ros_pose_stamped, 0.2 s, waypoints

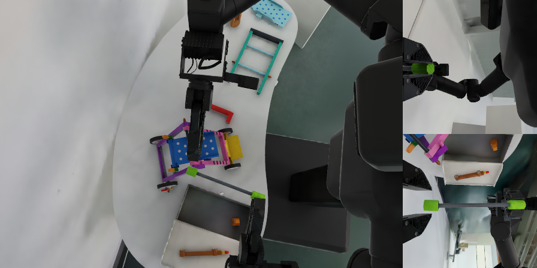R 366 64 344, -9 89 -45, 2 45 89, 37. L 194 135 312, 9 -89 44, -1 -44 -90, 18. Camera 329 160 963, 5 -23 -97, -98 -21 0
right_pose: {position: {x: 0.3663, y: 0.0642, z: 0.3444}, orientation: {x: 0.016, y: -0.850, z: -0.524, w: 0.046}}
right_gripper: {position: 0.0370}
left_pose: {position: {x: 0.1940, y: 0.1352, z: 0.3120}, orientation: {x: -0.041, y: 0.527, z: -0.848, w: 0.017}}
left_gripper: {position: 0.0178}

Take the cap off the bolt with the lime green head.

right_pose: {position: {x: 0.3673, y: 0.0752, z: 0.3389}, orientation: {x: 0.020, y: -0.848, z: -0.527, w: 0.047}}
right_gripper: {position: 0.0377}
left_pose: {position: {x: 0.1939, y: 0.1356, z: 0.3123}, orientation: {x: -0.041, y: 0.527, z: -0.848, w: 0.017}}
left_gripper: {position: 0.0000}
